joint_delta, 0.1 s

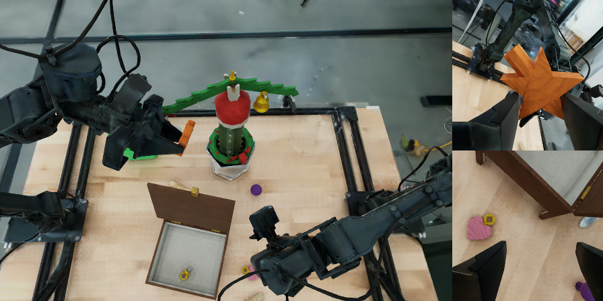R joints 24 91 71 -46 16 -8, -104 -97 155, 10 47 -87, 86 40 31, 56. L joints 27 77 82 -25 44 -24, 55 65 416, -32 -92 -23, -80 13 58, 32. Camera -149 -7 843, 40 -2 -91, -3 -100 1

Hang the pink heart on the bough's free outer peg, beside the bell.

R497628613395410533501 L502493497545449335489
